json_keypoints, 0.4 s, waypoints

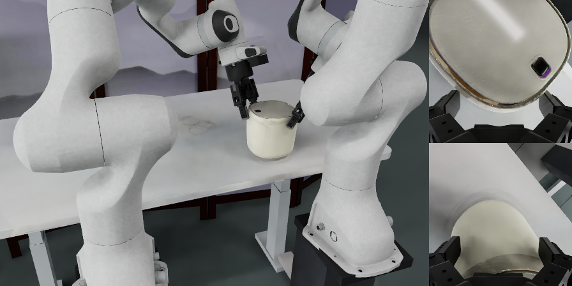R 334 -297 108, 11 44 -89, -71 66 25, 85. L 417 -201 109, -43 -14 -89, -71 66 24, 85. Camera -666 281 705, 82 -28 -51, -32 -95 0
{"right": {"points": [321.0, -350.7, 214.9, 371.0, -332.3, 95.3, 296.7, -262.7, 121.1]}, "left": {"points": [469.2, -184.2, 216.2, 380.2, -165.8, 122.0, 454.6, -235.4, 96.6]}}

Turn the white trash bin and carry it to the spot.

{"right": {"points": [325.5, -346.9, 208.8, 376.0, -327.9, 89.4, 301.0, -259.0, 114.8]}, "left": {"points": [463.8, -189.7, 209.1, 373.5, -173.4, 115.6, 448.7, -242.0, 90.0]}}
